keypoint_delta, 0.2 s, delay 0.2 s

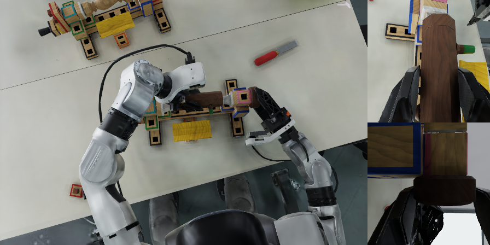R 174 721 191, -59 0 81, 1 -100 0, 51. L 37 695 171, 70 71 -10, 11 -24 -96, 34. Camera 834, 0 99 17, 100 0 0

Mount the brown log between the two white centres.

R500500500500459500500542500 L500501500501503534508486468
